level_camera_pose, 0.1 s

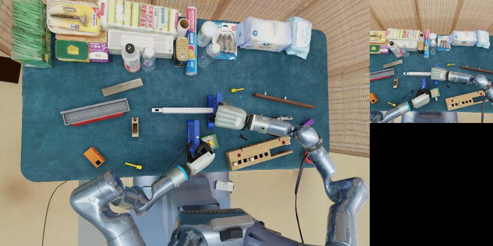R 307 832 66, -1 100 1, -100 -1 0, 19, tips -16 98 112, -35 115 139, -40 78 98, -55 78 85, -68 79 71. L 214 830 -41, -1 71 71, 100 0 1, 34, tips -5 96 120, 12 122 147, 17 79 86, 33 80 75, 51 81 70. Camera 948, 20 98 4, 98 -20 0
R577708266499600501400499500019t500500500i500500500m500500500r500500500l500500500 L554707240499571571600500501034t500500500i500500500m500500500r500500500l500500500

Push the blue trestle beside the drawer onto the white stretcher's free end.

R577709266500600500400500500000 L554707240499571571600500501000t499503493i500493498
